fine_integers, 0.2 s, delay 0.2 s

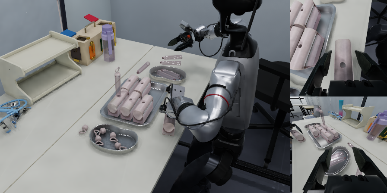R 292 -263 139, 61 75 -27, 77 -63 0, 52. L 174 80 48, 29 -66 -70, -96 -24 -17, 61. Camera -73 907 735, 32 -75 -58, -92 -40 0
29231,-26350,13871,-19500,-9268,-14804,5247,17406,7992,4839,19990,-16811,9917,6078

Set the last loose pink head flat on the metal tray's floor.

29208,-26359,13848,-19516,-9271,-14800,5089,17430,7992,4706,20004,-16819,9911,5816
